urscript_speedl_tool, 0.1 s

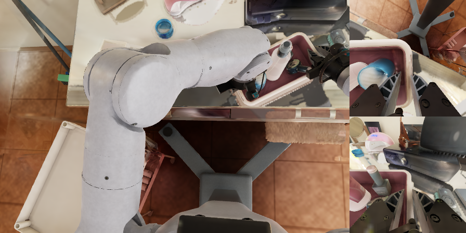R 260 825 345, -35 56 75, 91 0 42, 17. L 44 835 248, -1 100 0, -91 -1 -42, 18. Camera 877, -18 97 19, 98 18 0

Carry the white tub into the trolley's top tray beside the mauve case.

speedl(in_tool([0.000, 0.000, 0.000, 0.00, 0.00, 0.00]), a=5) # right
rq_move(240) # right
speedl(in_tool([0.012, 0.003, -0.004, 0.00, 0.03, 0.00]), a=5) # left
rq_move(241) # left
